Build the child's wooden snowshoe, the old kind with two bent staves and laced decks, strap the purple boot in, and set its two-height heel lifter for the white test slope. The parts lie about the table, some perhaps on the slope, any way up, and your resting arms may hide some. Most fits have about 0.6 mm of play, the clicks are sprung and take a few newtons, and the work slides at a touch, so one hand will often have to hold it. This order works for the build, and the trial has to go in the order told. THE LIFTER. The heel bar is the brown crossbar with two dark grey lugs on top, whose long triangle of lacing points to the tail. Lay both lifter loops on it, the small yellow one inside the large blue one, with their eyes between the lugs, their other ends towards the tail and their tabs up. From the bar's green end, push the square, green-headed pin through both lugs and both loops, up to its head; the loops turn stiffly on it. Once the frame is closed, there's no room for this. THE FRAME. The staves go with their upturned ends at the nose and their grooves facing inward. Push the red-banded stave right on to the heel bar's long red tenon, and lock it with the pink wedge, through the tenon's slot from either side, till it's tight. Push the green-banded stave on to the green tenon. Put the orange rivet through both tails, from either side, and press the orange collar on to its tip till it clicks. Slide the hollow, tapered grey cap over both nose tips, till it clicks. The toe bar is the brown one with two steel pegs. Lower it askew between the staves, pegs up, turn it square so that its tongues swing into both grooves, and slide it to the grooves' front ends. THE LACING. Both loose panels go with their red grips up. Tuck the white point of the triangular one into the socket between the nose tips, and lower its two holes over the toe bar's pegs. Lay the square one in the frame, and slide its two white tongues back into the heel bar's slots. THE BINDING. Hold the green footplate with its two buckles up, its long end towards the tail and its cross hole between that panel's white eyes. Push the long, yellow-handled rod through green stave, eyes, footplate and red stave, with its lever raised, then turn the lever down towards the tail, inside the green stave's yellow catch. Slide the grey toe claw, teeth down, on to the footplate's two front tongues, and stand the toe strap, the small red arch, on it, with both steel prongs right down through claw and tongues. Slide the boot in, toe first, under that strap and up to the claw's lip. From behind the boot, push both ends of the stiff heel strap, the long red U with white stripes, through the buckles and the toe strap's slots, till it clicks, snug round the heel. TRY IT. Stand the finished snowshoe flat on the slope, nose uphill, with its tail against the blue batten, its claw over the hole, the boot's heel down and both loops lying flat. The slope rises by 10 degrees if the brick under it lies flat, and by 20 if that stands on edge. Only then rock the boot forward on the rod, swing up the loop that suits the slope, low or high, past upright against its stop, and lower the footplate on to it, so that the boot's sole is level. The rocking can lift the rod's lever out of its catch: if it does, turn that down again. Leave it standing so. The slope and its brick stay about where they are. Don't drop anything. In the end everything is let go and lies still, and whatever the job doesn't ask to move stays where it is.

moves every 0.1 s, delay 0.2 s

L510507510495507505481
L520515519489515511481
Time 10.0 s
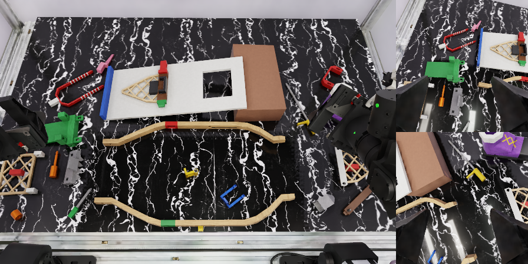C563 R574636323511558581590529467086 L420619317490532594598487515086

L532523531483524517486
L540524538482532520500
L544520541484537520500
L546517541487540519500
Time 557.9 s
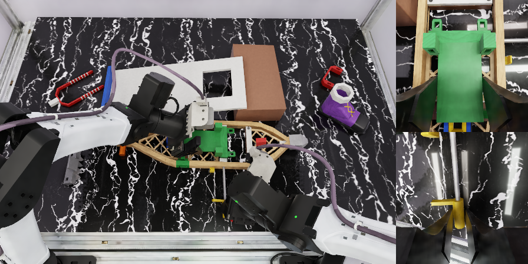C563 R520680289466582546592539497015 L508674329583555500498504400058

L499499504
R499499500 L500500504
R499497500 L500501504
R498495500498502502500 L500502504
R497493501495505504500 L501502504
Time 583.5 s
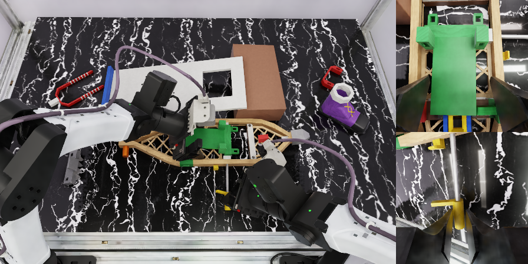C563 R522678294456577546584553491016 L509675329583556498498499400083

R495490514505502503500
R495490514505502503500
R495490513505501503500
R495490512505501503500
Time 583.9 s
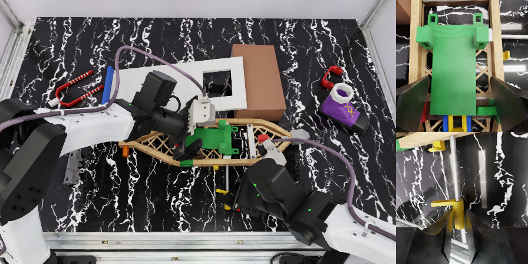C563 R522678294456577547584554490016 L509675329583556498498499400083

R495491510504501503500
R495491508504500503500
R495492507503500502500
R495492506503500502500
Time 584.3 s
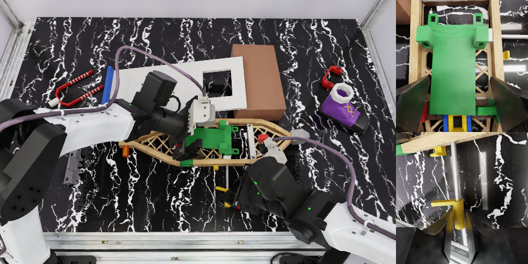C563 R522678296456576548583554490016 L509675329583556498498499400083

R495492506503500502500
R495493505503500502500
R497493505503500502500
R498494504502500502500
R498495505
R499495506
R499495508
R498495510
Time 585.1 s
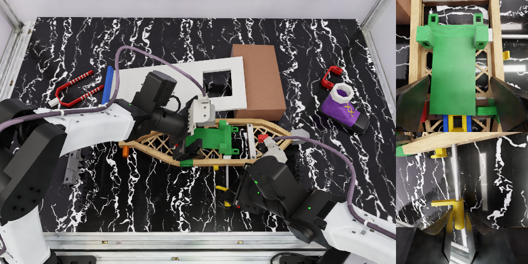C563 R522678296456576548583554491016 L509675329583556498498499400083

R498496511
R498496512
R498496512
R498495512
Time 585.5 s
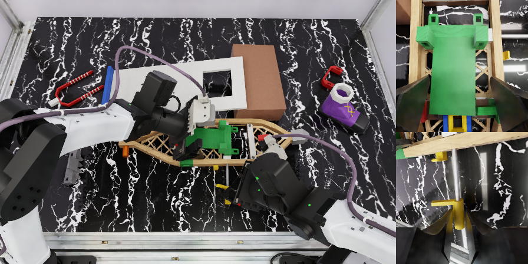C563 R522678298456576548583555491016 L509675329583556498498499400083

R498495511
R498495511
R498495511
R498495511503500501500
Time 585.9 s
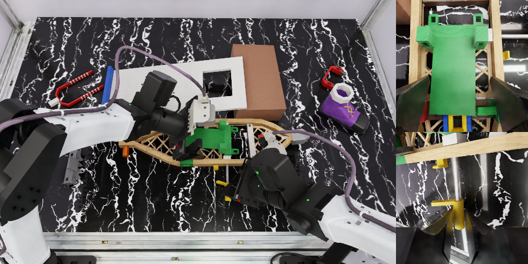C563 R522678299456576548583555491016 L509675329583556498498499400083

R497495510503500501500
R497495508503500502500
R497495507503500502500
R497495505
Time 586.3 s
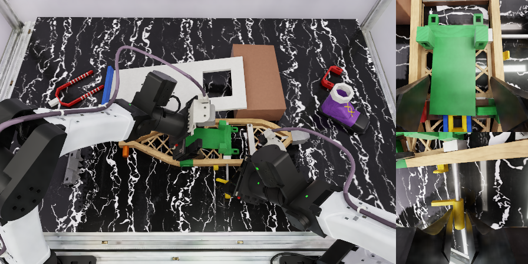C563 R522678301456576548583554491016 L509675329583556498498499400083

R497495505
R497495504
R497495504
R497495504
R499496504501501500500
R501498504500501498500
R502499502500499498500
R502501499500498498500
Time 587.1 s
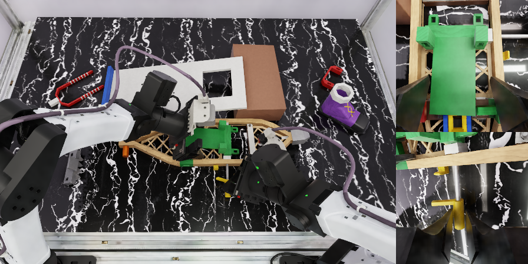C563 R522678301456576548584554491016 L509675329583556498498499400083

R503502498
R503503498501497499500
R503504497501496500500
R503504497501496500500
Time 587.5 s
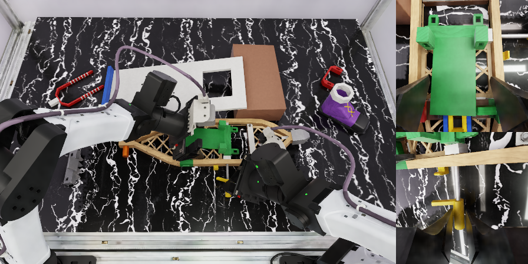C563 R523678302456576548584553493015 L509675329583556498498499400083

R503504496500497500500
R502504496
R502504495
R502504495
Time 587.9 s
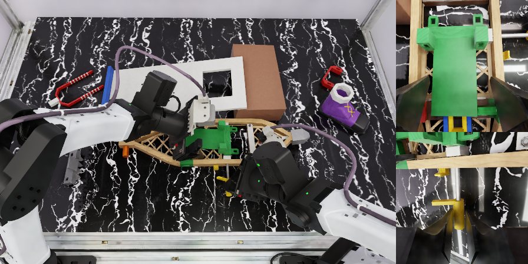C563 R523677302455576548585553495015 L509675329583556498498499400083

R502505495
R502505494
R501504494
R502504494
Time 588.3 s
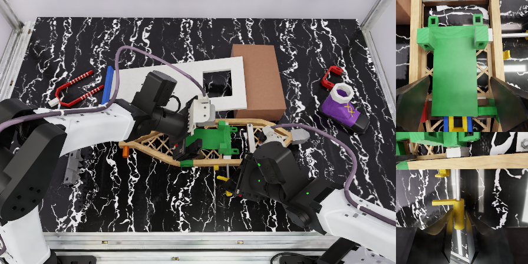C563 R523677303455575549584554496015 L509675329583556498498499400083

R502504493
R502504493
R501504493
R501505493497499499500
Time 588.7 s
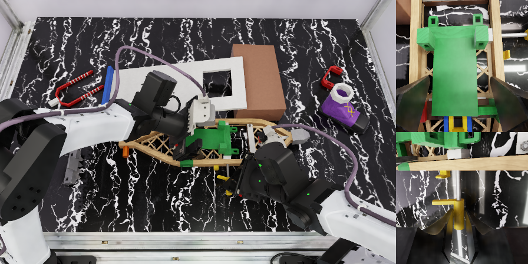C563 R523677303454574549584554497015 L509675329583556498498499400083

R501505494497499499500
R501505494497499499500
R501504494
R501504494
R501504494
R501504494
R501504494
R501504494
R501504495
R501504495
R501504495
R501504495
R501504496
R502504496
R502504496
R502505496
R502506496
R502507496
R502506497
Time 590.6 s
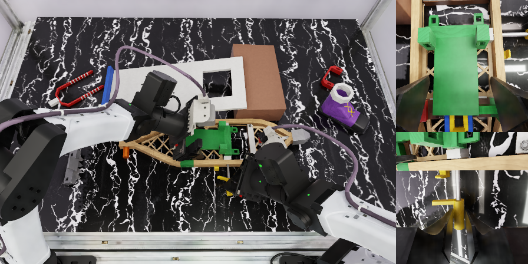C563 R523678302455575549584554496015 L509675329583556498498499400083

R502505497
R502504498
R502504498
R502504498
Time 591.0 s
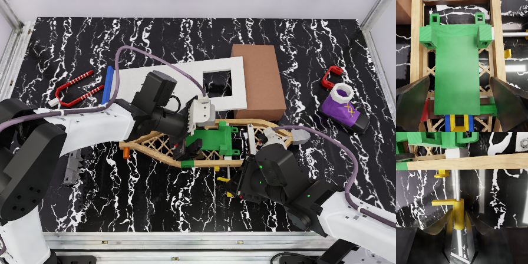C563 R523678302454574549584554497015 L509675329583556498498499400083

R502504498
R501504498
R502504498
R502504498
R502504498
R501503498
R501503498
R501502498
R501502499
